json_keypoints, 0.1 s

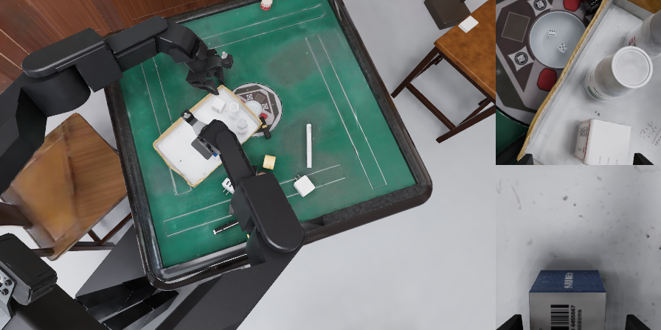R 460 78 46, 5 30 -95, 100 -9 2, 50. L 600 142 131, 11 -48 -87, -93 -35 7, 50. Camera 292 -211 926, 20 16 -97, 60 -80 -1
{"right": {"points": [454.4, 42.6, 160.5, 424.9, 81.7, 45.4, 494.6, 75.1, 46.7]}, "left": {"points": [586.4, 199.4, 235.3, 567.3, 129.4, 133.5, 632.3, 153.9, 128.3]}}

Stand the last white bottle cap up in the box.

{"right": {"points": [452.7, 23.7, 187.8, 425.4, 70.4, 75.0, 495.3, 61.4, 76.4]}, "left": {"points": [586.3, 199.3, 235.1, 567.0, 129.3, 133.4, 632.5, 154.0, 128.2]}}
